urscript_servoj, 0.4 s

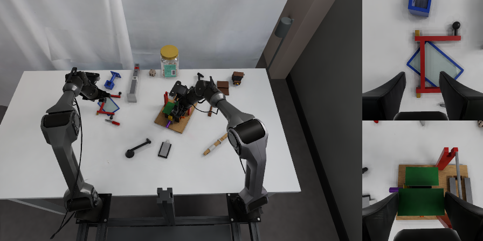R joints 7 116 -88 28 47 -58, 411 -33 124, 22 47 -86, 91 -42 0, 65. L joints 16 127 -100 -6 55 21, 491 353 65, 25 -5 -97, -15 -99 1, 52. Camera -142 -38 951, 50 -1 -87, -1 -100 1
servoj([0.1272, 2.0214, -1.5417, 0.4933, 0.8185, -1.0073]) # right
rq_move(88) # right
servoj([0.2775, 2.2211, -1.7424, -0.1075, 0.9551, 0.3602]) # left
rq_move(123) # left

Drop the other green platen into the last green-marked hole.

servoj([0.1257, 2.0258, -1.5392, 0.4900, 0.8166, -1.0058]) # right
rq_move(192) # right
